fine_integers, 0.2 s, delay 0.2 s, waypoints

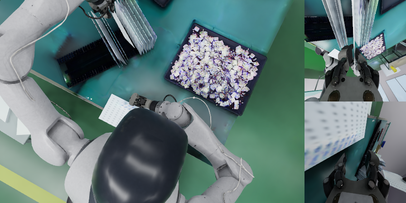R 265 151 43, -11 80 -59, -7 58 81, 60. L 492 375 303, 19 -13 -97, 83 -52 23, 2. Camera 133 -14 1195, 15 8 -99, 50 -87 0
26482,15138,4340,1701,-27360,-13979,5972,49156,37467,30347,25646,14208,1589,242

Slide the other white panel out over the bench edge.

27162,15082,5528,1614,-27273,-14200,6010,49630,38015,29990,27087,15211,300,0
